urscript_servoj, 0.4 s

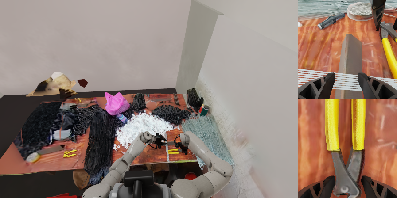R joints -33 -25 11 -87 -6 17 68, 390 -365 19, 0 0 -100, 100 6 0, 36. L joints 49 -96 -46 -48 8 16 -52, 470 -214 37, 7 -79 -61, -100 -6 -4, 30. Camera -70 -45 1189, 70 -2 -72, -4 -100 -1
servoj([-0.5695, -0.4291, 0.1895, -1.5131, -0.1114, 0.2978, 1.1802]) # right
rq_move(144) # right
servoj([0.8485, -1.6740, -0.8058, -0.8402, 0.1365, 0.2727, -0.8998]) # left
rq_move(162) # left

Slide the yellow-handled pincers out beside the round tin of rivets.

servoj([-0.5266, -0.4766, 0.1718, -1.3911, -0.1950, -0.0102, 1.2039]) # right
rq_move(255) # right
servoj([0.8493, -1.6730, -0.8036, -0.8420, 0.1401, 0.2808, -0.8970]) # left
rq_move(164) # left
